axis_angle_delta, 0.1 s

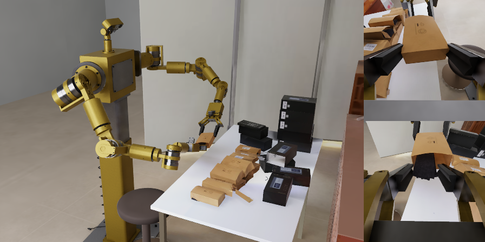R 529 -104 104, 3 92 -39, 99 2 13, 46. L 536 27 124, -2 -81 -58, -98 13 -15, 76. Camera 1022 -1741 879, -32 88 -34, 94 34 0

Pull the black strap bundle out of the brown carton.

right position: 0.1 -1.1 0.0; rotation: -0.16 -0.34 -0.93 0.1; gripper: 3.9
left position: 0.5 0.1 0.3; rotation: 0.14 0.08 0.99 0.8; gripper: 6.9
